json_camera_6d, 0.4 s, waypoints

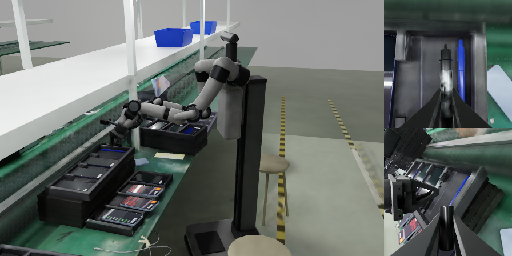R -355 -3 1882, -62 57 -54, -40 37 84, 15. L -406 81 1781, -52 74 43, 21 -37 90, 12. Base. Camera 883, 0 -94 -34
{"right": {"position": [-0.355, -0.003, 1.882], "rotation": [-0.677, -0.736, -0.001, -0.398, 0.365, 0.842], "gripper": 0.015}, "left": {"position": [-0.406, 0.081, 1.781], "rotation": [-0.829, -0.557, -0.036, 0.211, -0.371, 0.904], "gripper": 0.012}, "base": [0.000, 0.000, 0.000]}

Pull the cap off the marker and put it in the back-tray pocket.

{"right": {"position": [-0.355, -0.002, 1.882], "rotation": [-0.679, -0.734, -0.002, -0.398, 0.366, 0.842], "gripper": 0.000}, "left": {"position": [-0.417, 0.107, 1.795], "rotation": [-0.846, -0.533, 0.019, 0.230, -0.333, 0.915], "gripper": 0.000}, "base": [0.000, 0.000, 0.000]}
